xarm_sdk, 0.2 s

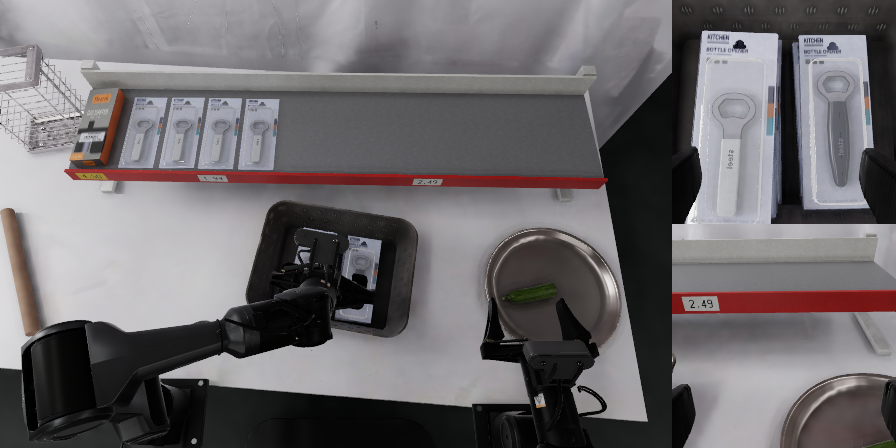R 184 -282 179, 98 7 -20, 7 -100 1, 98. L 223 36 136, 49 -5 -87, -12 -99 -1, 84. Camera 1 -5 881, 40 4 -92, 7 -100 -1
right.set_servo_cartesian([183.7, -281.7, 179.3, 178.2, -78.3, 5.7])
right.set_gripper_position(850)
left.set_servo_cartesian([223.1, 35.6, 135.5, -179.4, -29.3, -7.0])
left.set_gripper_position(729)

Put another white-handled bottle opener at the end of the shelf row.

right.set_servo_cartesian([183.7, -281.8, 179.4, 178.0, -78.3, 5.9])
left.set_servo_cartesian([217.9, 54.5, 138.3, -179.7, -28.9, -7.5])
left.set_gripper_position(740)
